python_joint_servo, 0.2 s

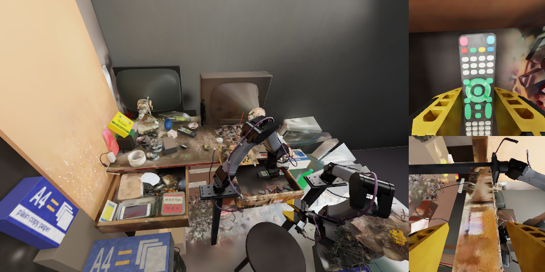R joints 146 145 40 15 85 0, -98 -47 -76, 55 83 -9, 4 8 100, 93. L joints -70 119 63 -21 5 19, 119 -58 -60, -1 -24 -97, -100 0 1, 41. Camera -441 440 729, 78 -9 -62, -11 -99 0
right.servo_j([2.554, 2.528, 0.691, 0.255, 1.480, 0.005])
right.gripper.move(0.093)
left.servo_j([-1.225, 2.078, 1.094, -0.362, 0.085, 0.335])
left.gripper.move(0.041)

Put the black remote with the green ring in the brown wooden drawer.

left.servo_j([-1.216, 2.110, 1.077, -0.329, 0.094, 0.347])
left.gripper.move(0.026)
